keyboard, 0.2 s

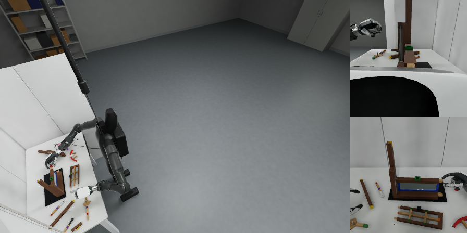R -1232 1577 831, 48 0 -88, -88 -1 -48, 35, tips -60 125 174, -55 183 167, -41 122 106, -58 127 97, -85 124 93. L -879 1524 579, -88 45 17, -46 -67 -59, 46, tips -5 119 188, -5 185 181, 5 124 115, 24 130 113, 45 130 116. Camera 1692, 0 72 70, 100 0 0

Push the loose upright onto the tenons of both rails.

R> a6 r3 w10 i2 q1 j1 z6 L> z4
